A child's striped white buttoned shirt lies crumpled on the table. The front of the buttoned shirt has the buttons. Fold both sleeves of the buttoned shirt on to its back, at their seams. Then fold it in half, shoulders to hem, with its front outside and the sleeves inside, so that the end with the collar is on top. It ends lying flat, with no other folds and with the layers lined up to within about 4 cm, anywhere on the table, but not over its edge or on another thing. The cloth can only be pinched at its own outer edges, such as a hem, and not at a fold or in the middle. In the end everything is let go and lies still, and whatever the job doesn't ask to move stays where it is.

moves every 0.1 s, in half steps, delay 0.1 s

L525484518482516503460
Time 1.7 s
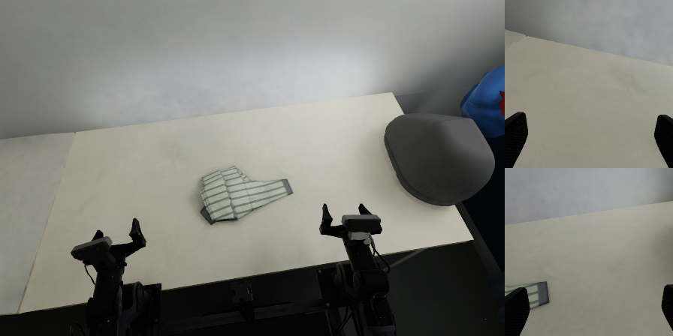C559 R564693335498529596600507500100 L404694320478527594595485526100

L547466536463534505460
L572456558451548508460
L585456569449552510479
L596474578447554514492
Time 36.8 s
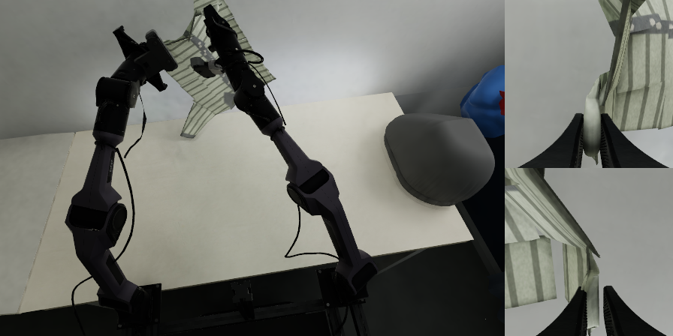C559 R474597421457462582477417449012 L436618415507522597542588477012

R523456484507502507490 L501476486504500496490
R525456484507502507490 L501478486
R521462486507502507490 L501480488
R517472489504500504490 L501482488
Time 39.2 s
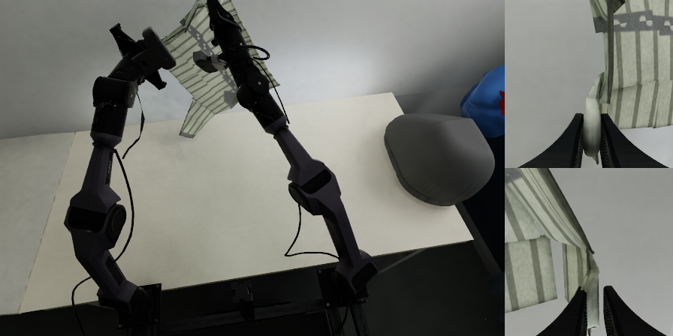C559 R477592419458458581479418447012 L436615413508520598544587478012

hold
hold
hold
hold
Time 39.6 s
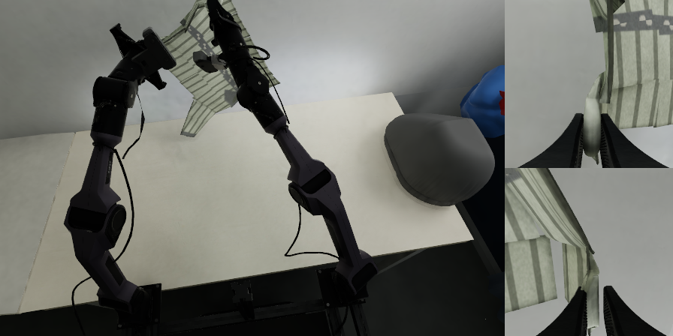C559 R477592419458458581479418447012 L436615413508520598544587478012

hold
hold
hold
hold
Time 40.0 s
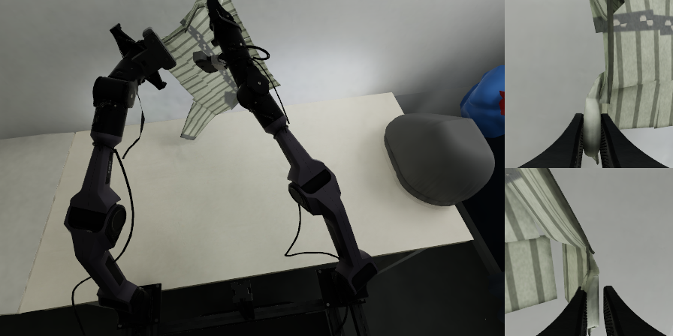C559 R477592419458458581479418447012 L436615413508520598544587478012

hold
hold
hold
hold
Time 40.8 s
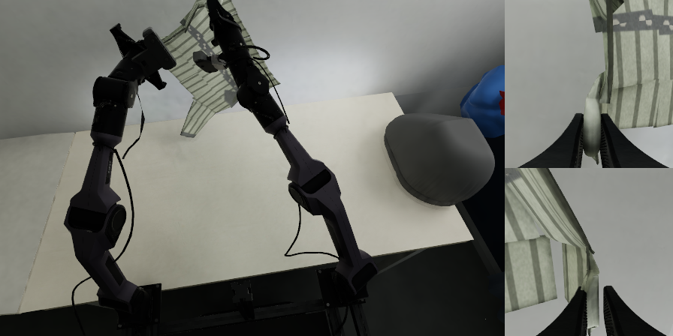C559 R477592419458458581479418447012 L436615413508520598544587478012

hold
hold
hold
hold
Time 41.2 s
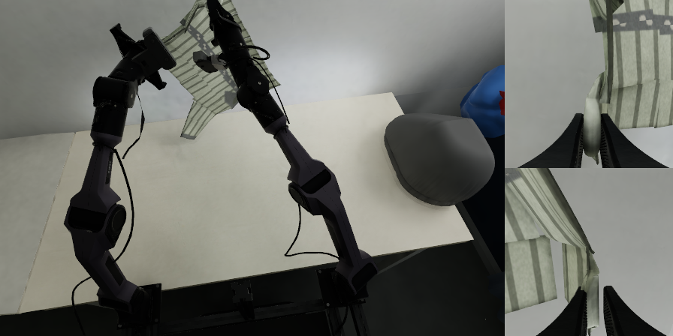C559 R477592419458458581479418447012 L436615413508520598544587478012

hold
hold
hold
hold
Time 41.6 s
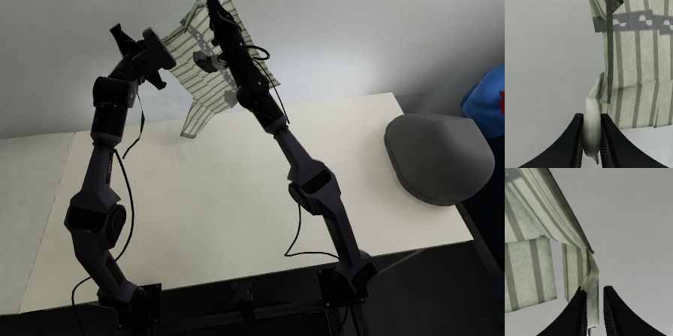C559 R477592419458458581479418447012 L436615413508520598544587478012

hold
hold
hold
hold
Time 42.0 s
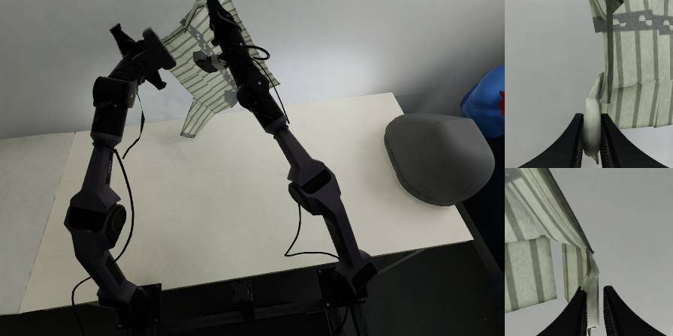C559 R477592419458458581479418447012 L436615413508520598544587478012

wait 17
R513518491480510496490 L513518491498500500490
R526536480460518493490 L524534480494502498490
R540554471447520488490 L538550471490502497490
R547562462441516485490 L545552466488500495490
R553572464443510485490 L554560458480500494490
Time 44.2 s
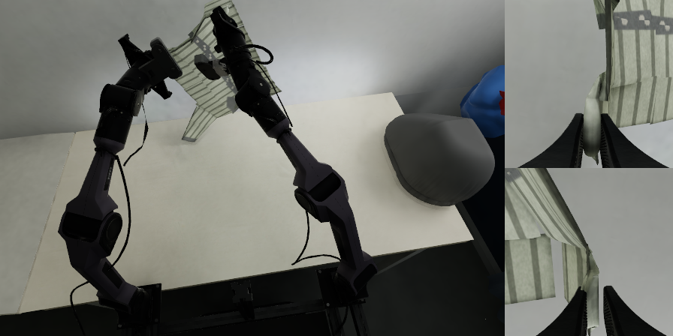C559 R481598417464477590472410466012 L440622409509526596543586473012

R561582471445508486490 L558566453474500496490
R560602473447504488490 L559580441466498497490
R560616475445502490490 L556594432462494501490
R559630471444502494490 L546598425461492505490
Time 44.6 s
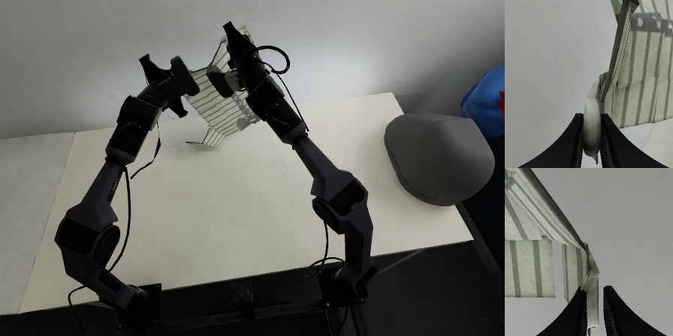C559 R489611411466508594465407495012 L450633401509540591544581460012

R553636464446500498490 L536600425461490509490
R546638452448500504490 L524592428467490515490
R541636445449502508490 L516586429472492520490
R535632437453506510490 L509582433478496522490
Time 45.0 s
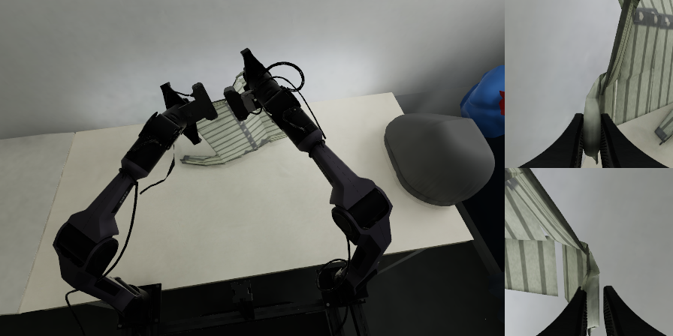C559 R498632404466535587464410523012 L457649387503558581540574445012

R534630432455510512490 L507578434482500523490
R532628424455512514490 L503576436484504523490
R527624418457514515490 L503574436486506521490
R523620414459514513490 L503572436488508519490
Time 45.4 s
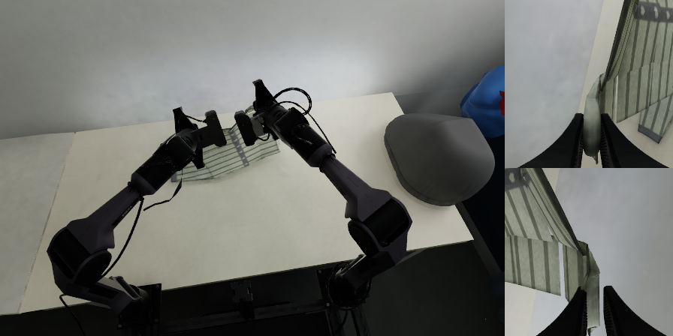C559 R504653393468555578471417547012 L459662376497567574529572437012

R519620409461516511490 L503572434489508517490
R518614403463514507490 L506576428487510513490
R518610397466514503490 L508582424487510509490
R519604391468512499490 L511586419486510503490
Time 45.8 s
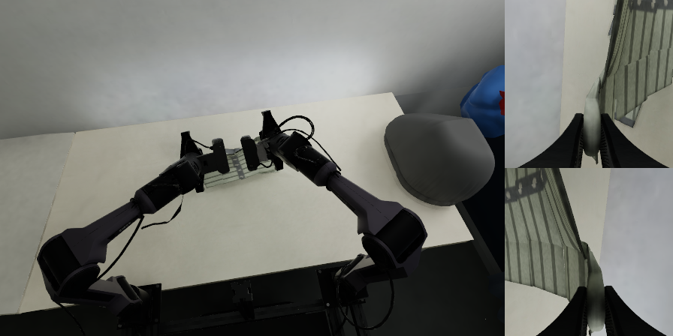C559 R507673376471570566480429567012 L460677362494573568517568428012

R521604387468512495490 L513588417484510501490
R525604388469510491490 L515588417482512499490
R527604388469510491490 L515588415482512497490
R529604388469510491490 L517592413480510494490
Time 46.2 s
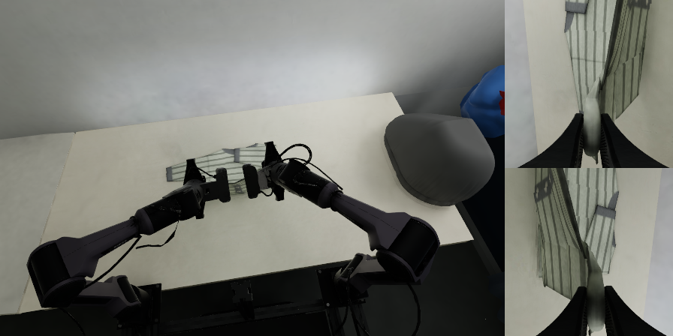C559 R509689358475580554483441579012 L461691347498579561510561421012

R529604388471510492490 L517594409476508494490
R527610394471508492490 L517600409472504494490
R526614398471506492490 L516606407470502494490
R522616401473504492490 L516610405468500493490
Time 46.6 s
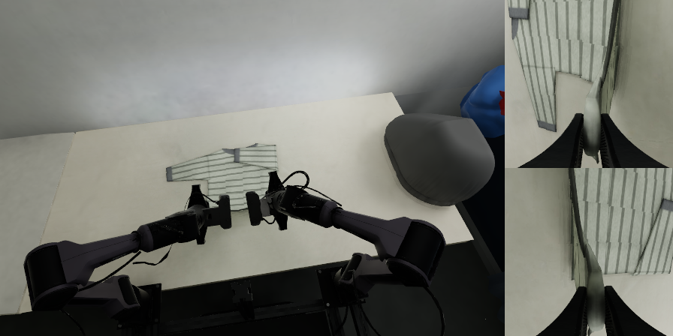C559 R513703342480588543484454587012 L463704334502586552508551415012

R520618401470502494490 L516616405466498493490
R520622401468504493490 L516620405464496495490
R520622401468504493490 L514622403462494495490
R519610413472506496490 L513610415466494495490
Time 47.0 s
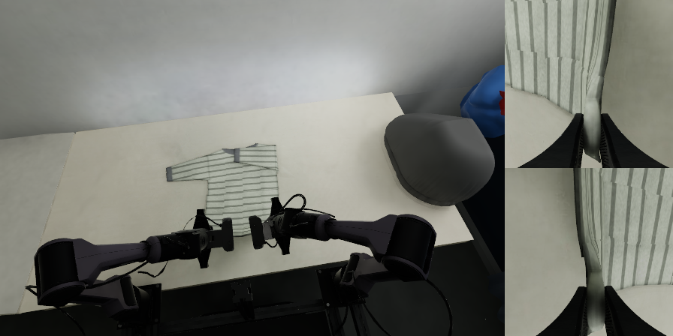C559 R515723325483595528484470594012 L465724317506594534509534406012

R518598423476506496490 L510596427470492496490
R517574443482506497490 L506574446476492496490
R516558455486506497490 L503558458482492499490
R516536473490504495490 L500536474488494501490
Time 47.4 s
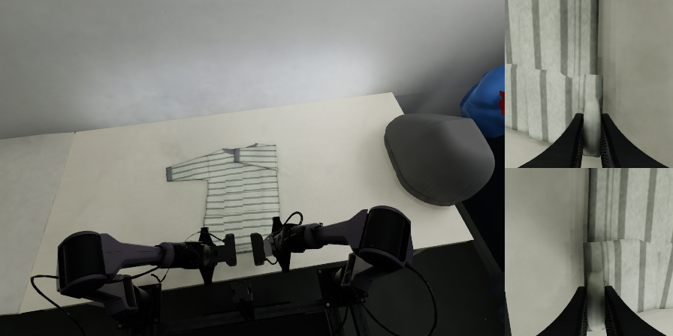C559 R516734316484597519486478597012 L467735308508597523512522403012

R517524483494502496490 L499522484494496502490
R517516487496502496490 L497514492
R519512489496500494490 L495512494
R519512489496500494490 L493512493
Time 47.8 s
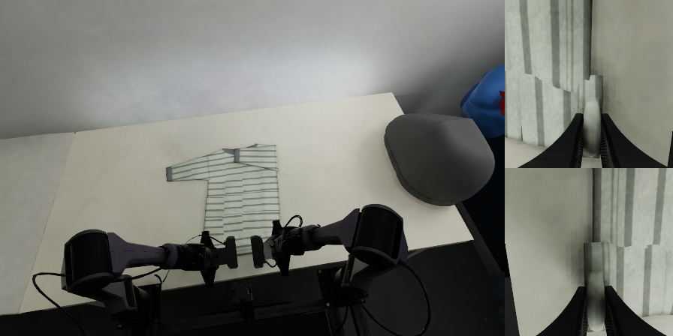C559 R515736315483597517488480597012 L467737307509598520514519403012

R519512491496500494490 L493512493
R517510491496500494490 L494510496
R510506495 L496506498
R506504498
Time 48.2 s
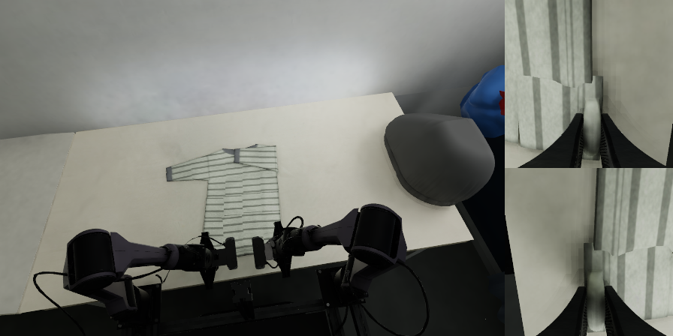C559 R517738314485598516488482598012 L467738306507598519514518403012

R504502498
R504502500
hold
hold
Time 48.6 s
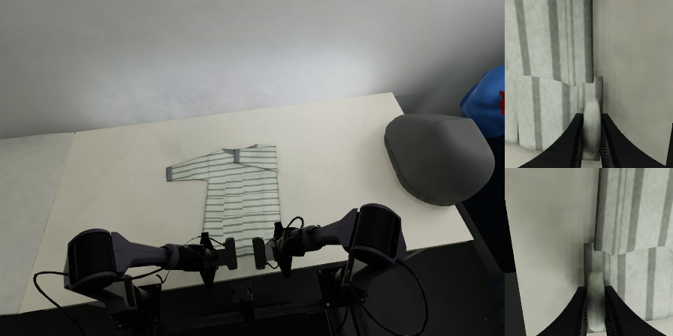C559 R517738313485598516488482598012 L466739306507598519514518403012

R502498500500500500540 L500498500500500500540
R500496500500500500540 L500496500500500500540
R500464500500500500532 L500464500500500500532
R500432500502500500512 L500432500500500500512
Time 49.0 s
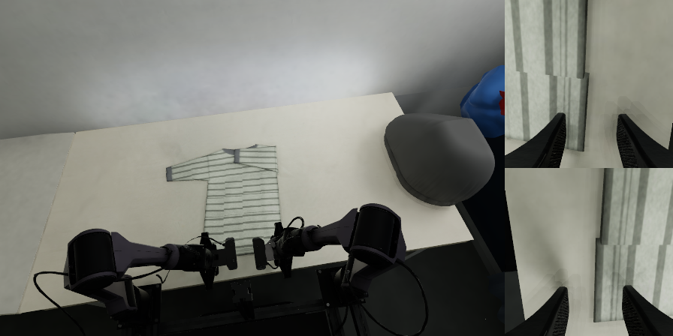C559 R518738313486598515487483598045 L467738306507598519514518403045

R481430541509520511500 L481430535507480491500
R461444581516542523500 L462444569516460481500
R444456620518562528500 L442458602516440479500
R436456641516570525500 L431464615513432483500
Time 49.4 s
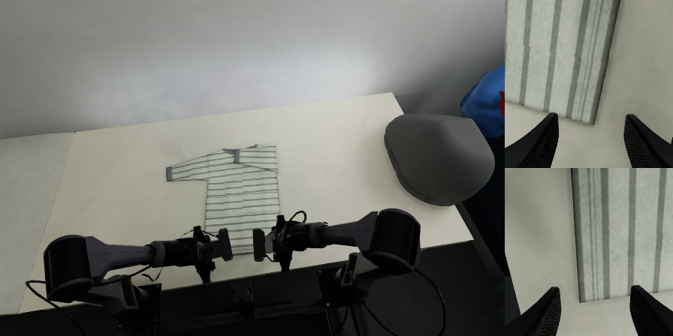C559 R517730319485597521501479598052 L462730311508597523528520406051

R434460649512572523500 L428462621511430485500
R436462649510574523500 L430462621511430483500
R442466646508574523500 L434460625514430481500
R446468646508574525500 L434460625514430479500
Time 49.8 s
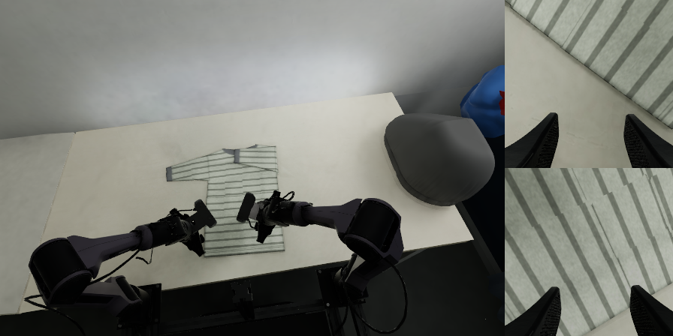C559 R506725341485593533541476588052 L449727329503595530564522426051

R448480648508574525500 L434474625512430479500
R448490648506574525500 L432490625510430479500
R448502648506574523500 L430504625510430477500
R448508648506574523500 L430510627510428477500
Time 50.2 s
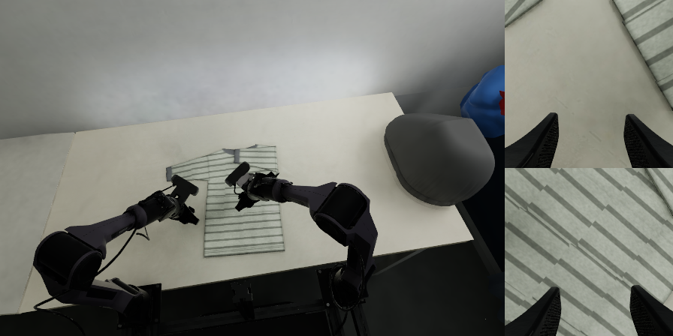C559 R497724364489591541575481563052 L438725347499594535589517458051

R450510648508574525500 L427514629510428475500
R452510649510574525500 L427514631512428475500
R459506633512566525500 L434510617512438475500
R464502618512556523500 L441506604512446479500
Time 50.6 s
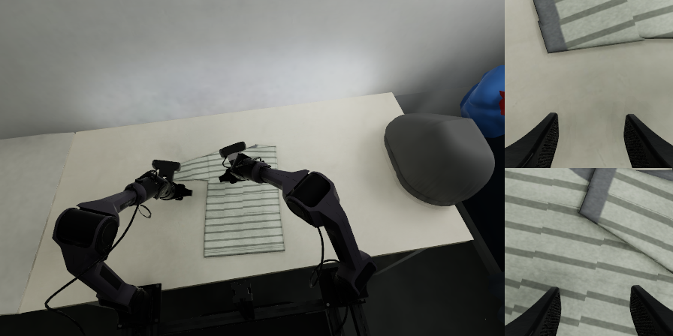C559 R488729386496589546596490527052 L426730366495593537600507496051

R475496590511542517500 L456500579511460483500
R482492573509532513500 L467498564511468487500
R492486546507518509500 L483494541509482493500
R500484528508510505500 L492490527506490495500
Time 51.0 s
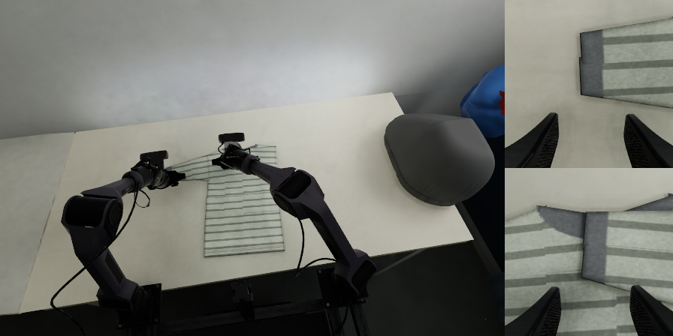C559 R483732399500587549600497504052 L420733377493592539598499519051

R503482518506506502500 L497486518506496496500
R503480518506504502500 L495486518506498498500
R503480516506502502500 L497486516506498498500
R501480516506502502500 L497484516
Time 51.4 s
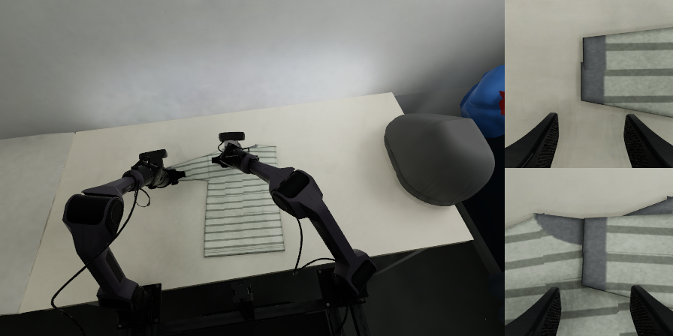C559 R483732400501587550600498502052 L419733378494592539598498521051

R501482514 L497488514
R499484510 L497490510
R500490506 L500494504
R500494502
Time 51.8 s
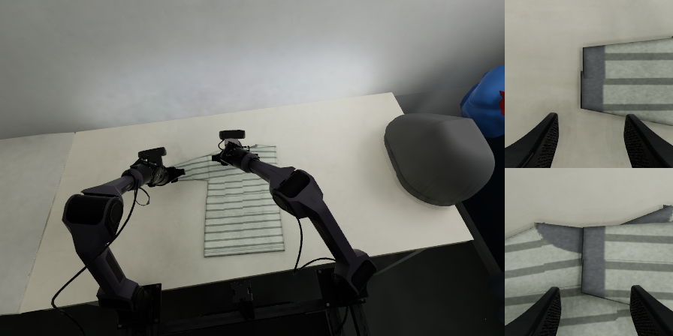C559 R483731401501586551600499501052 L419732380494591541598497522051

R500496502
R500496500
hold
hold
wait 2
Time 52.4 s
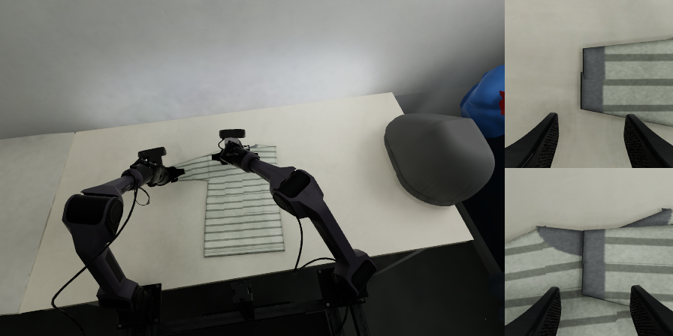C559 R483730402500586552600499501052 L419731380494591541598497522051

hold
hold
R497522508500502498480 L495518510502502502481
R493540515502504496480 L492536519504504504481
R490550521502506496490 L490546527505506506490
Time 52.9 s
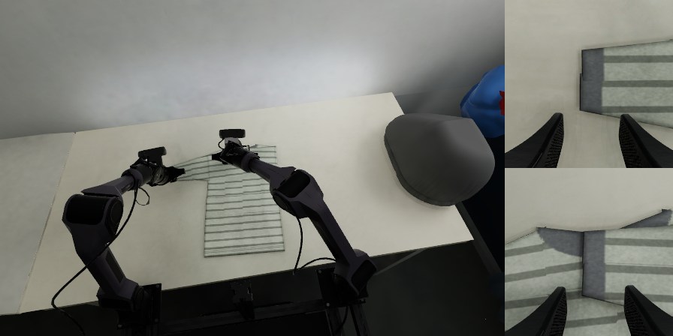C559 R483731403501585552600499500038 L419732381494591542598496521038

R490554519500506494500 L488550529505506506500
R493546511498504496500 L490542521504504504500
R496536504 L495532512
R498524498 L498522506
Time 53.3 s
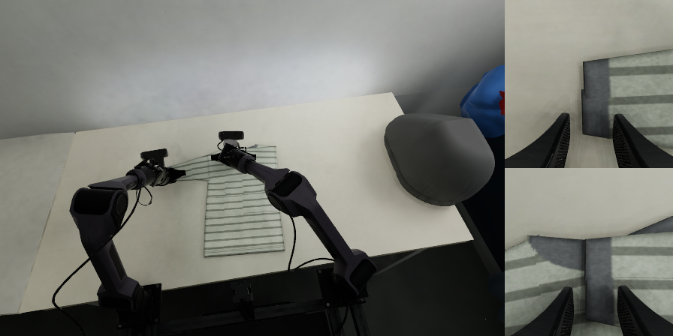C559 R482738406504585553600497497033 L417738384493589545598499519033

R498514498 L498516502
R496510498 L500512500
R496510498 L500512498
R496510498 L498510498
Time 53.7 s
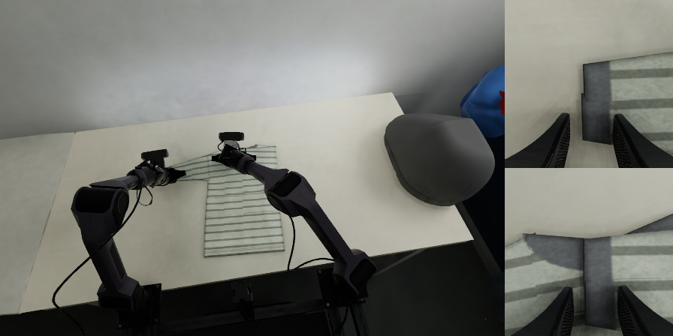C559 R482739406504585553600497497033 L417739385493589546598498519033

R496510498 L498508498
R496508498 L500504500
R496508496
R498508496
